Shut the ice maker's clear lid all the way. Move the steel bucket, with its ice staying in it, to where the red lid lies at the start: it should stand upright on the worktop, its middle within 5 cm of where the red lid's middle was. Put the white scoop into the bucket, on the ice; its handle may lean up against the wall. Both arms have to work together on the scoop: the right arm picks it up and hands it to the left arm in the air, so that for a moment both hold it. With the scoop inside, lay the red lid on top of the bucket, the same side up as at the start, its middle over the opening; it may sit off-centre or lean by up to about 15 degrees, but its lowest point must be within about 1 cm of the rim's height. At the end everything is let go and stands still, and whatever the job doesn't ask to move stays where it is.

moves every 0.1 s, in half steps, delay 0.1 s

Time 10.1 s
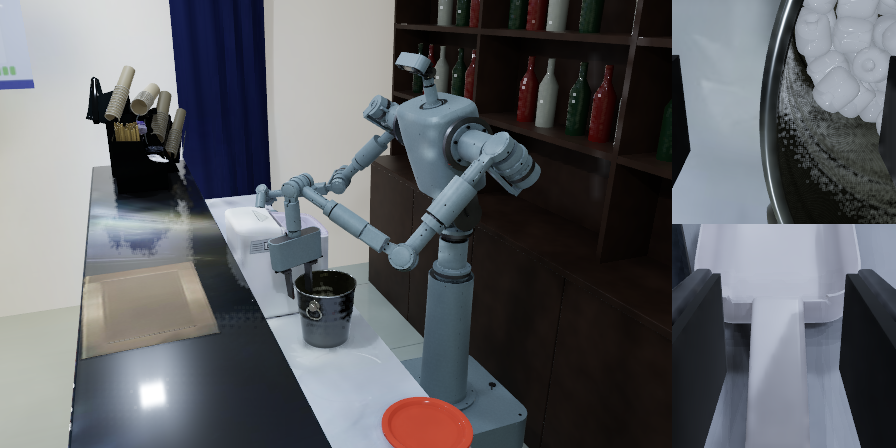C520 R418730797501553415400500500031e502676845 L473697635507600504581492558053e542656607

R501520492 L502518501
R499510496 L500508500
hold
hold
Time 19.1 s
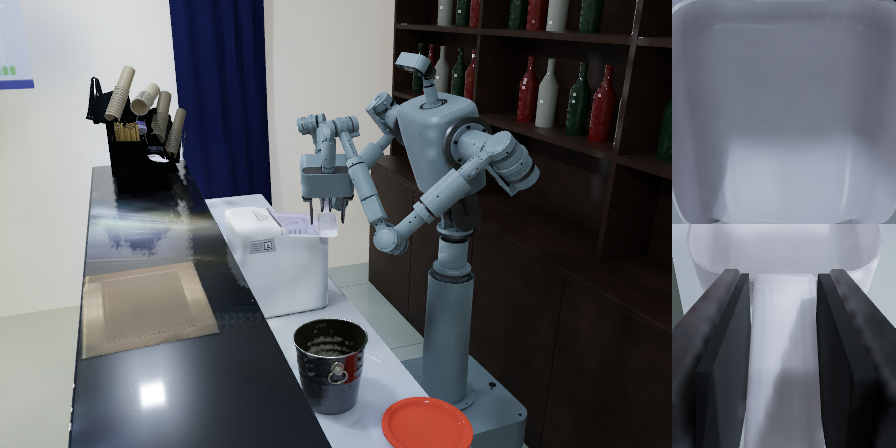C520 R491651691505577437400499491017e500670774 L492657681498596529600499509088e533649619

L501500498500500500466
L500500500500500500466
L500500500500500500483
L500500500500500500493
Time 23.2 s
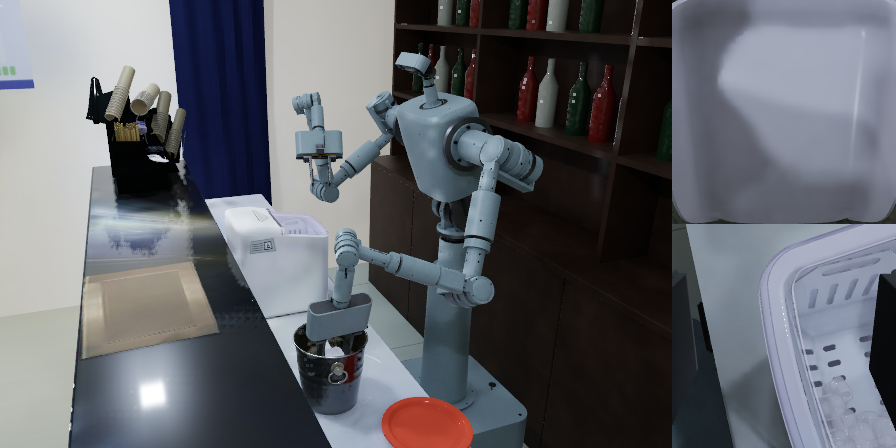C520 R486637716506578437400500491048e492663773 L497710567490597522591499542061e584663571

Re505498491 L502518501
L502508501
hold
hold
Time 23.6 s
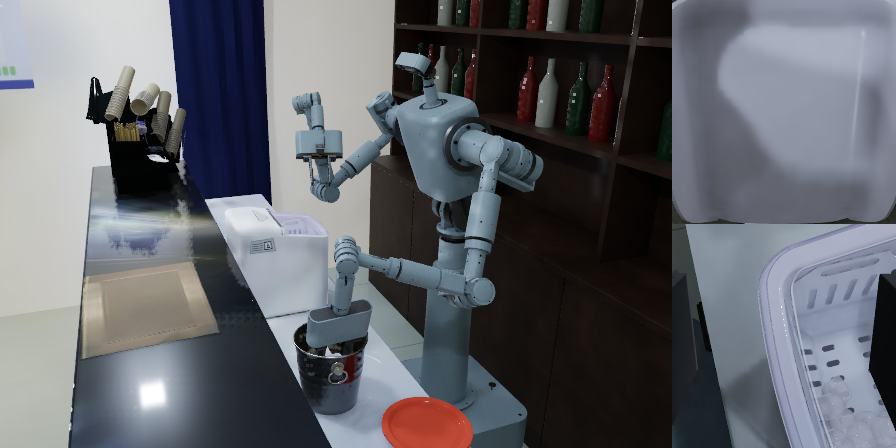C520 R486637716506577437400500491048e492662772 L497713567491597522591499542061e585664571

hold
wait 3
L500500500500498500517
L498498499500498500517
L501488498501500498506
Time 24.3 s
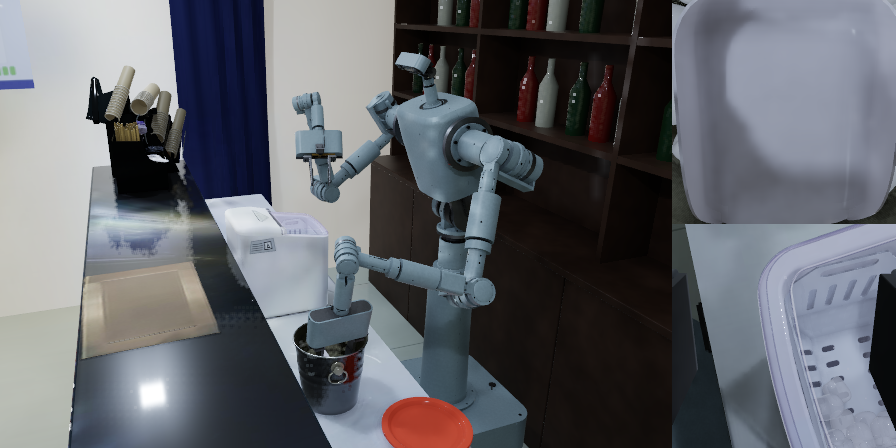C520 R486637716506577437400500491048e493662772 L498713567491597522591499542075e585664571

L501480498
L499454496
L500430494
L499412491
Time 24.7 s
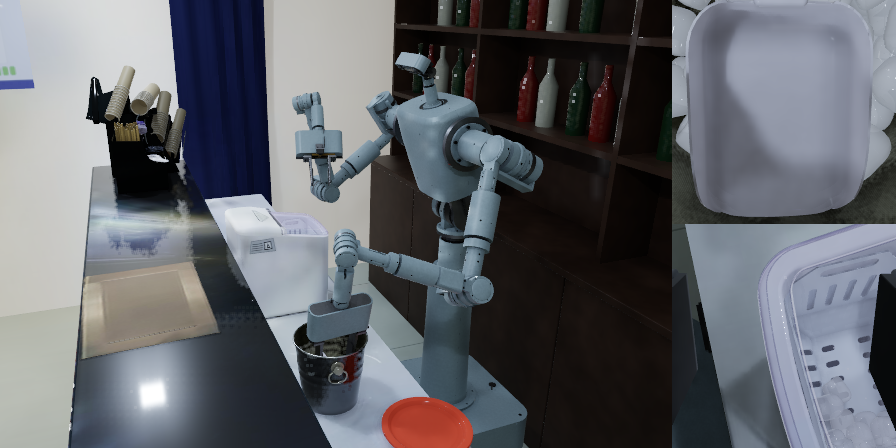C520 R486637716505577437400500491048e493662772 L498707567492597522591498542078e583662570

L501400492
L508396488501496503500
L515398486506490502500
L553446480520470503500
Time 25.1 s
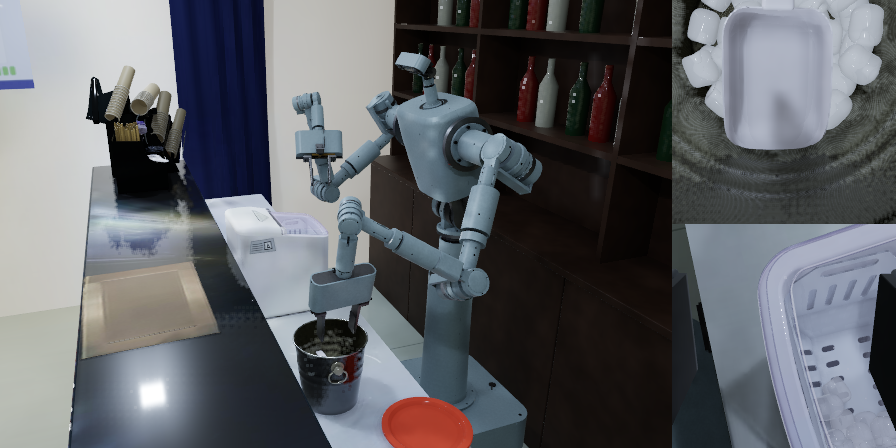C520 R486637716506577437400500491048e493662772 L500686565491597524590497544078e581656567

L587490475535452504500
L604510474540448501500
L604516474537448502500
L602516474537448502500
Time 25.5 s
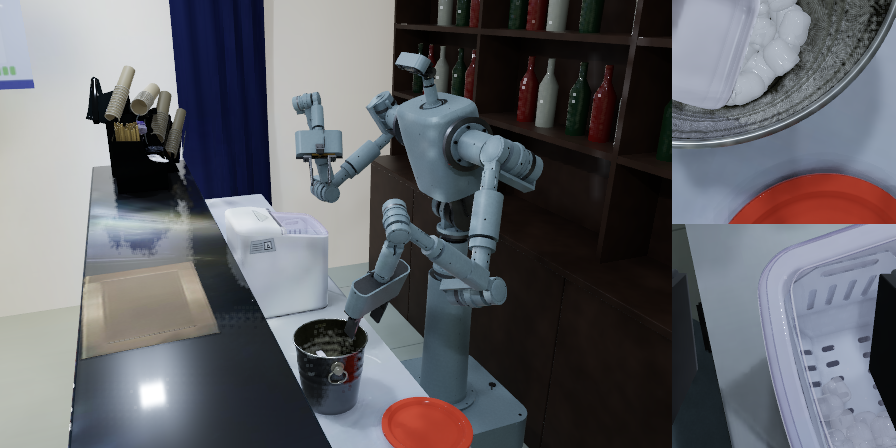C520 R486637716506577437400500491048e493662772 L518682560478588542570485569078e593662568

L603514472538448500500
L601514471538446500500
L600514473537446502500
L602514474539446503500
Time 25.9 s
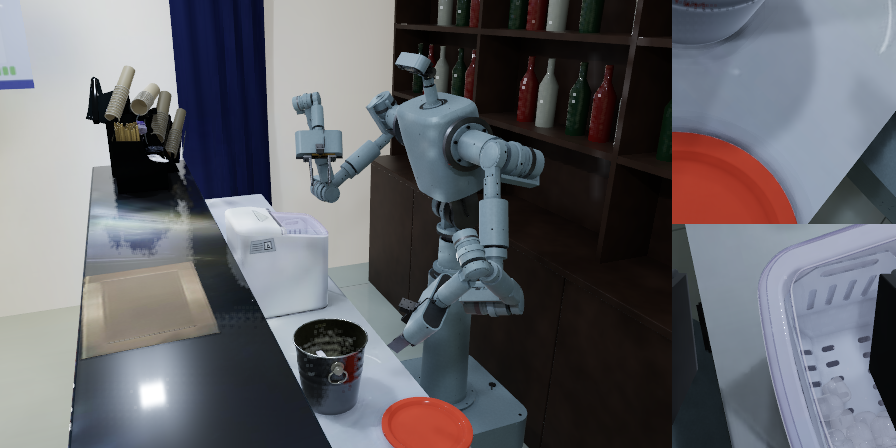C520 R486637716505577437400500491048e493662772 L539684554458574552540463584078e608673577

L603512472539446503500
L603512472537448502500e529526544
L601514471538448500500e525522538
L598512473540446501500
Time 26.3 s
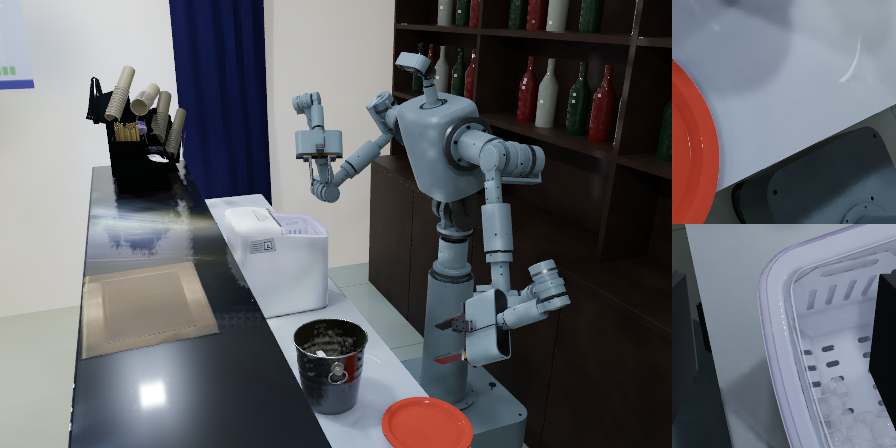C520 R486637716505577437400500491048e493662772 L561686549436558551508439579078e616680587

L602512474537448502500
L596520472537448502500
L591526474537446502500
L568556481537448502500
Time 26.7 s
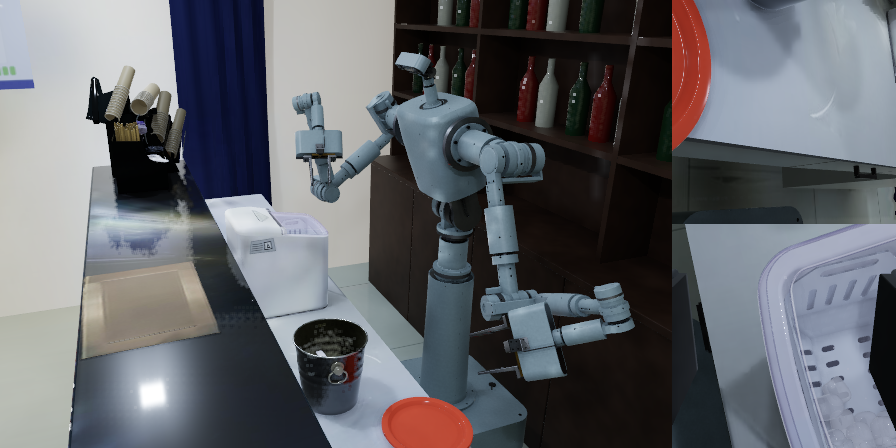C520 R486637716505577437400500491048e493662772 L582690543418544536481419555078e622683594

L545582486540448501500
L521604495538452500500
L503616499533456503500
L497602503527466501500
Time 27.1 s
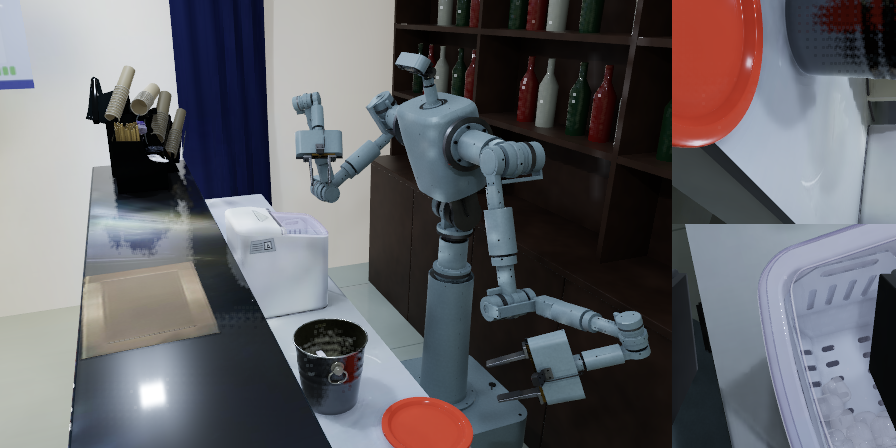C520 R486637716505577437400500491048e493662772 L590708540407535513468408521078e623688606

L494582506523474501500
L494552504515482501500
L497530503508490501500
L499514502504496501500
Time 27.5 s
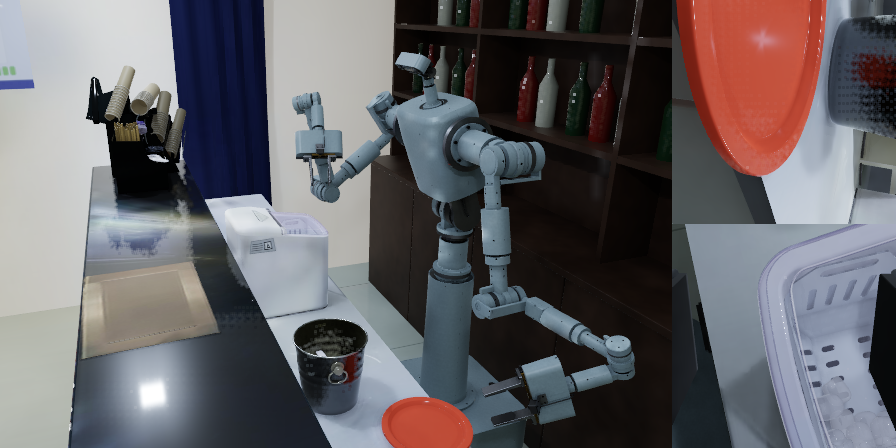C520 R486637716505577437400500491048e493662772 L589724540406534502466406502078e620691614

hold
hold
hold
L498508499501498504460
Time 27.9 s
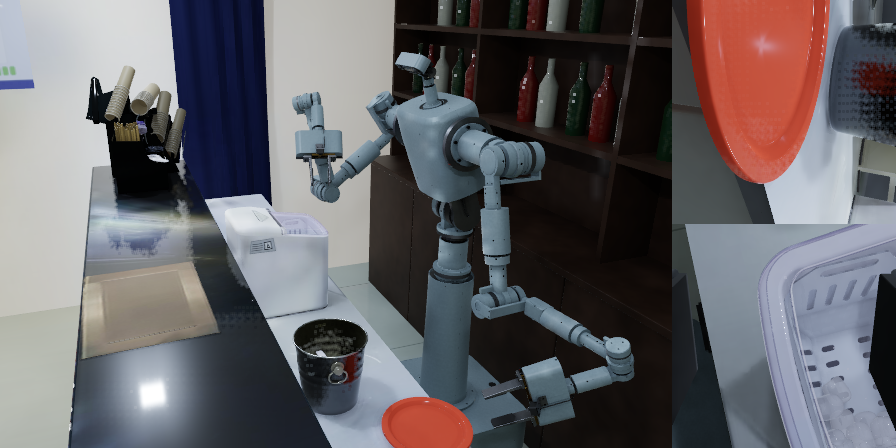C520 R486637716505577437400500491048e493662772 L589725540406533501467406501078e620691614

L496516499501498511460
L491534501502500524473
L487548500502500532492
L478546501502500530500
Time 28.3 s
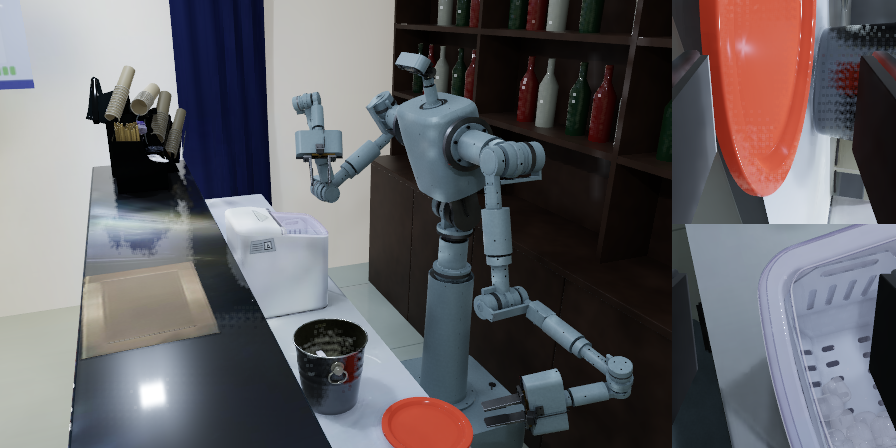C520 R486637716505577437400500491048e493662772 L587730540402520500480402500037e621690612

L470538500502500526500
L466520499502500513500
L466506501
L472500501
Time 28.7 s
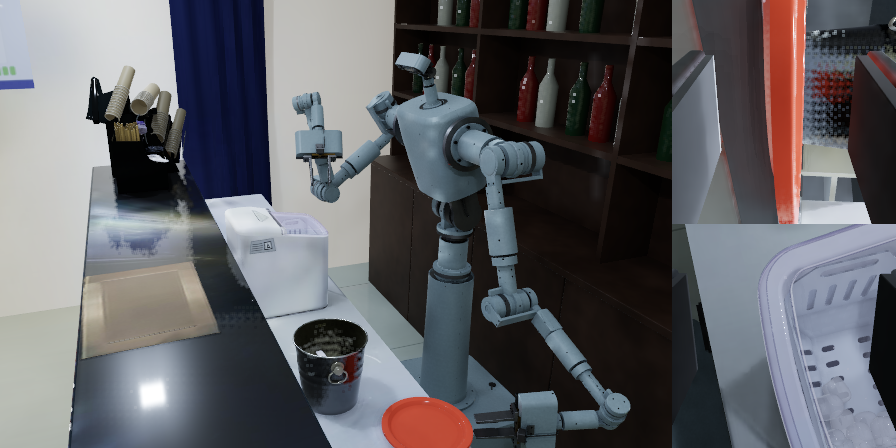C520 R486637716505577437400500491048e493662772 L582737540400506500494400500036e624688606

L481498500
L490500499
hold
hold
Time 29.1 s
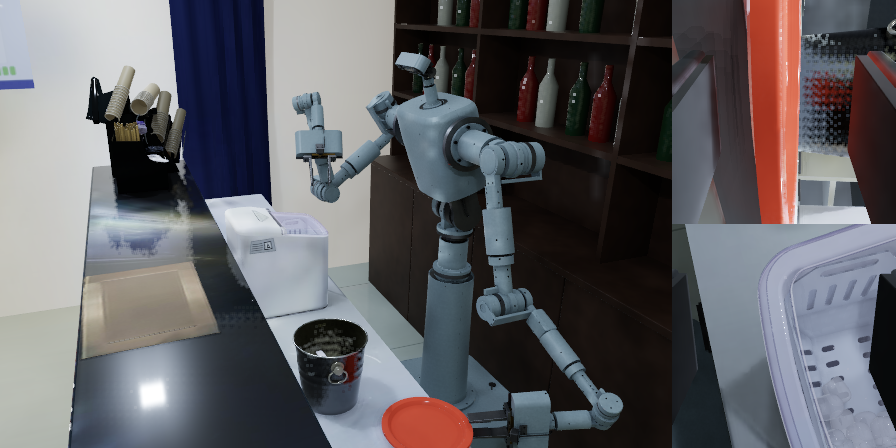C520 R486637716505577437400500491048e493662772 L578736540400506500494400500036e621688606

hold
L499500502500500500465
L502500501500500500465
L500500500500500500482
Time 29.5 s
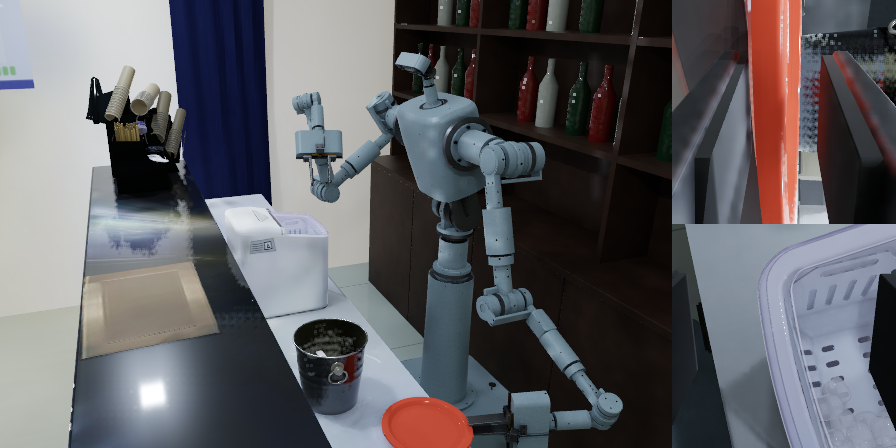C520 R486637716505577437400500491048e493662772 L578736540400506500494400500013e621688606

L500500500500500500494
L500500500500500500494
L500500500500500500494
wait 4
L500490500501500503494
L500480500
L500448500500500506494
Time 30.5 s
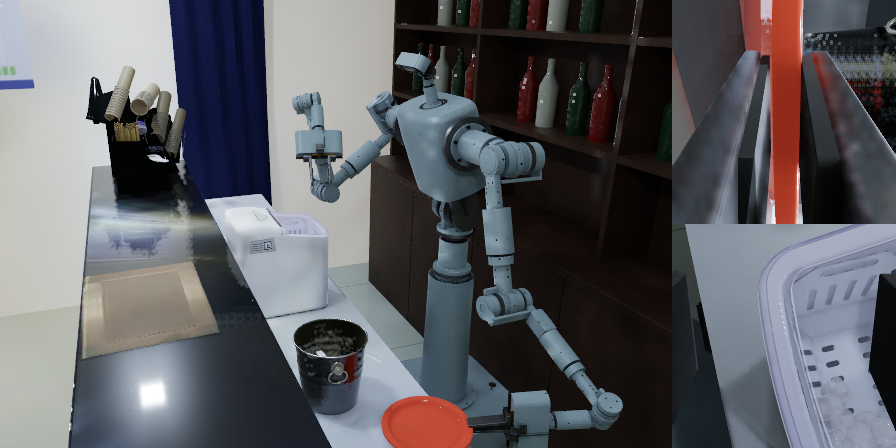C520 R486637716505577437400500491048e493662772 L578736540400506500494400500007e620688607

L500418500499500510494
L499396497
L499378497
L498372499
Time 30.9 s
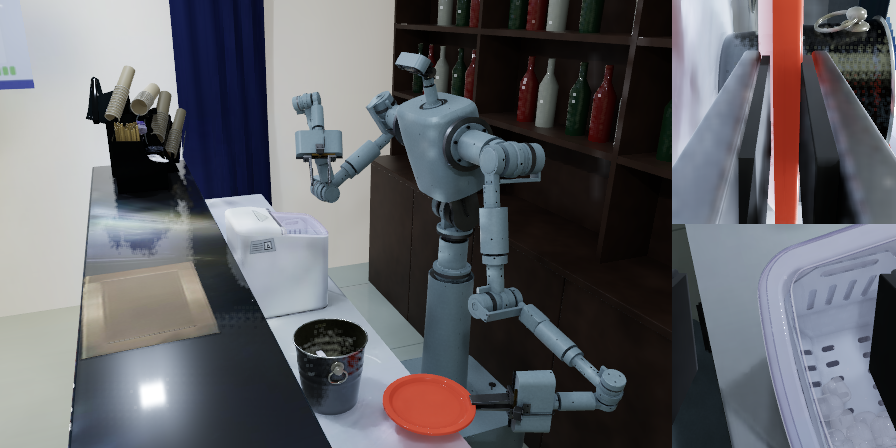C520 R486637716505577437400500491048e493662772 L578716540400501501499400499007e615690610

L500372500
L487376502498502499494
L475382506498504499494
L438426519498512499494
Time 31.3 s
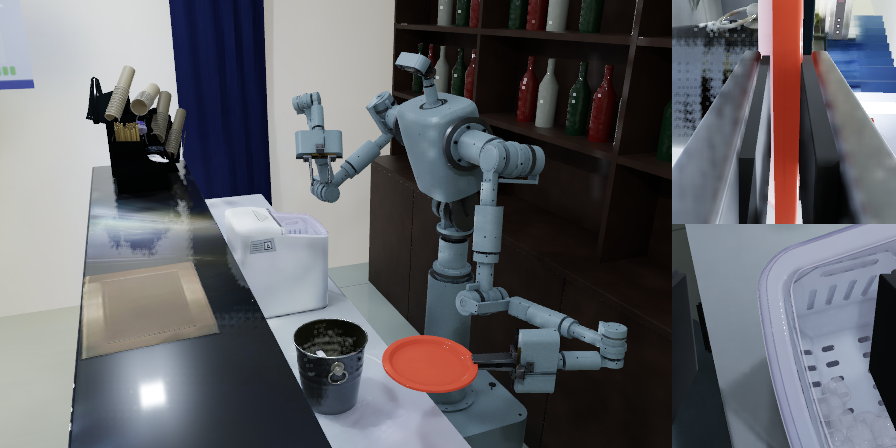C520 R486637716505577437400500491048e493662772 L577689540400501501499400499007e605689611

L405472529497520501494
L393492535499522502494
L393500535500522500494
L394504538500524500494
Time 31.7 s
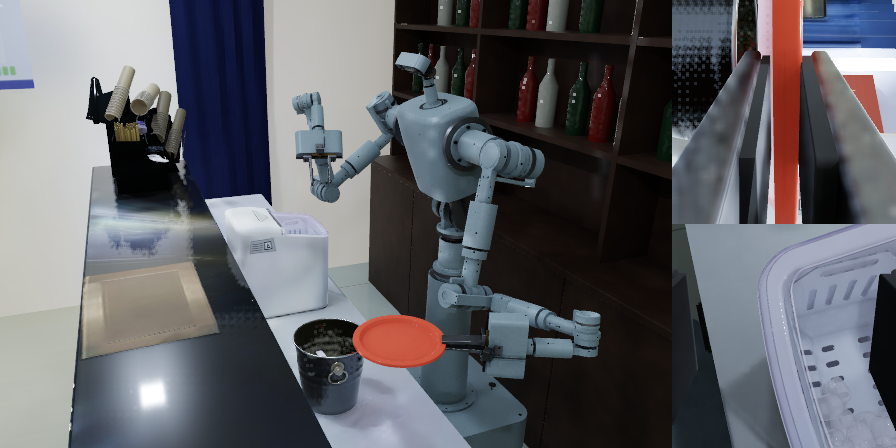C520 R486637716505577437400500491048e493662772 L557683547401502516498400500007e594687611

L395504536500522500494
L395504536500522500494
L395504536502522501494
L400506533502520501494
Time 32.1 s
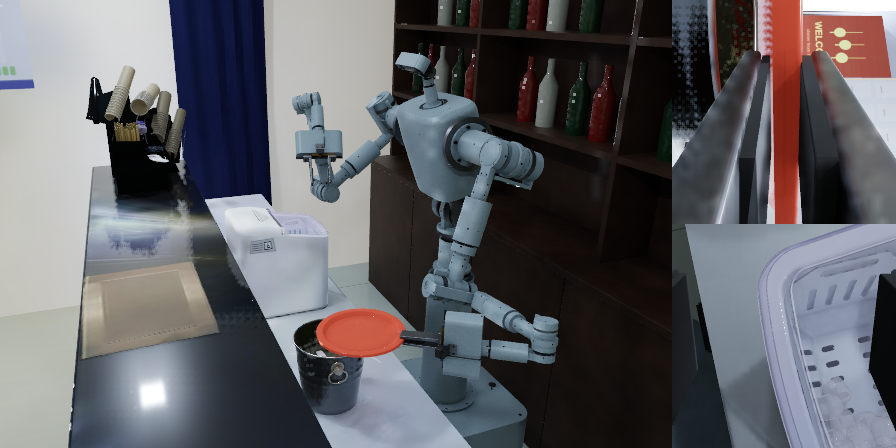C520 R486637716505577437400500491048e493662772 L535684554405502532498400500007e585685612

L406512533499520502494
L447524520499512502494
L482532509
L497528503
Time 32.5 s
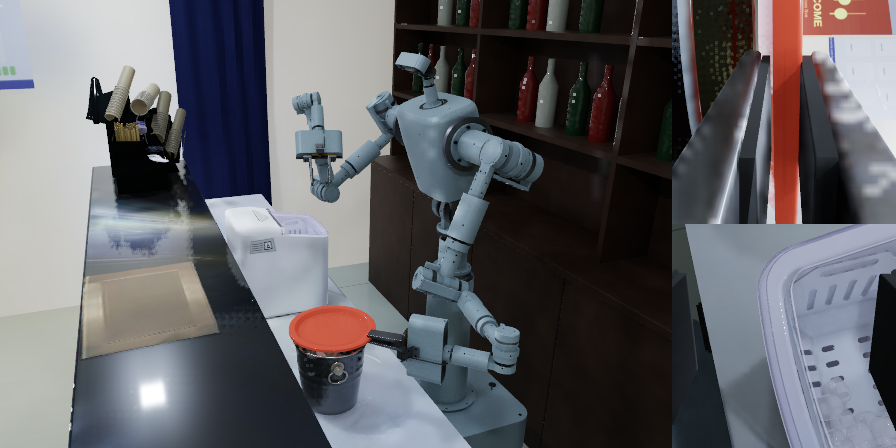C520 R486637716505577437400500491048e493662772 L519688559409501542500400500007e580683613

L499520502
L500510500
hold
hold
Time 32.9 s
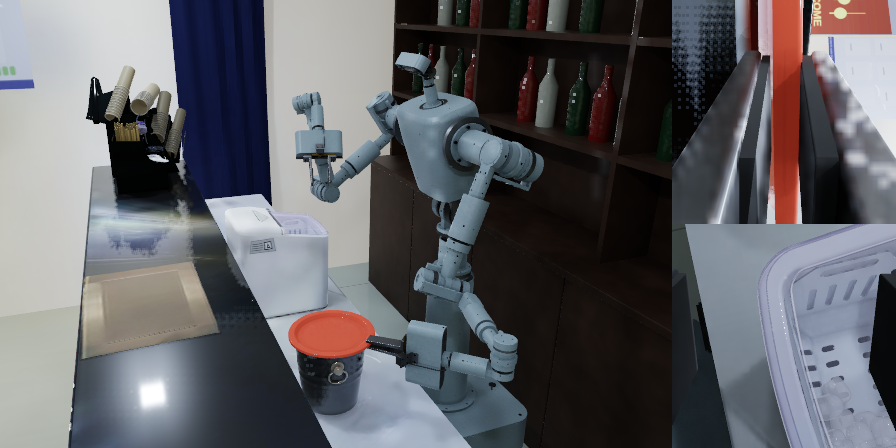C520 R486637716505577437400500491048e493662772 L519691560409500542500400500007e581684613

hold
L500500500500502500521
L503500499500502500521
L510500495500500500510
L515500493
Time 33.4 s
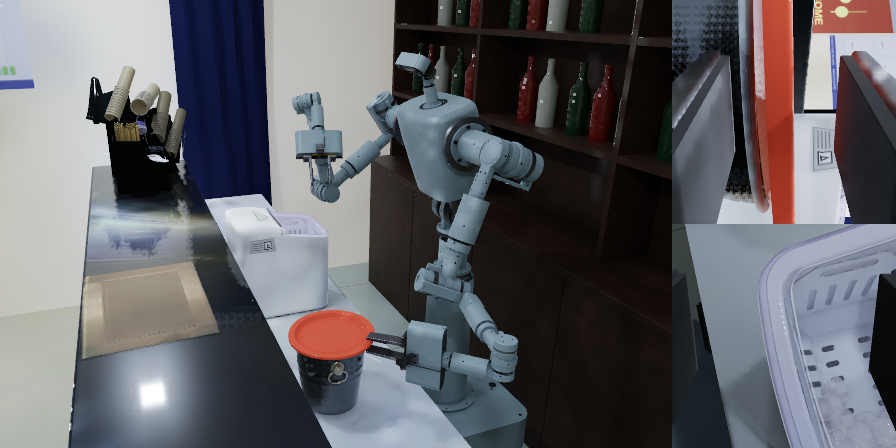C520 R486637716505577437400500491048e493662772 L519691559409501542500400500028e581683612

L536494483
L555488475
L556482473
L552478473
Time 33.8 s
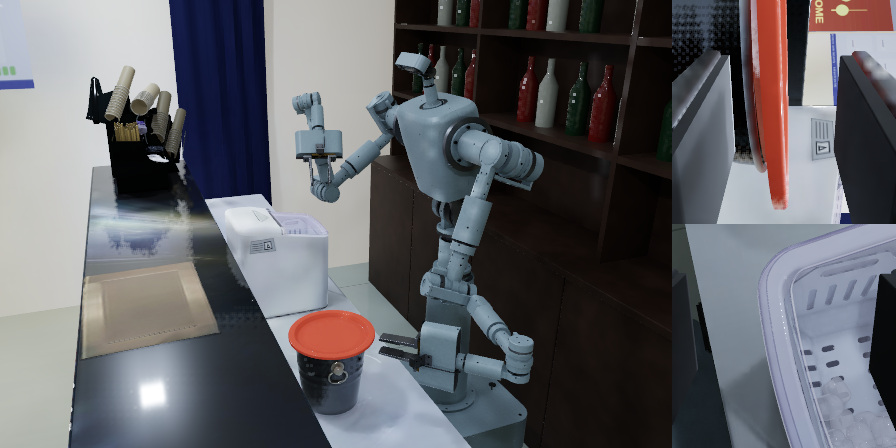C520 R486637716505577437400500491048e493662772 L527689556410501543500400501028e585684608

L536484481
L521490488
L508494494
hold
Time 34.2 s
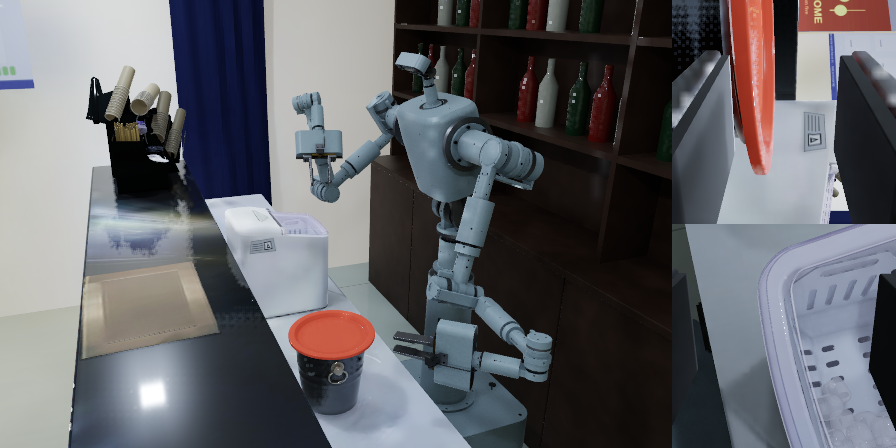C520 R486637716505577437400500491048e493662772 L534686552409501542499400501028e588683604

hold
hold
hold
hold
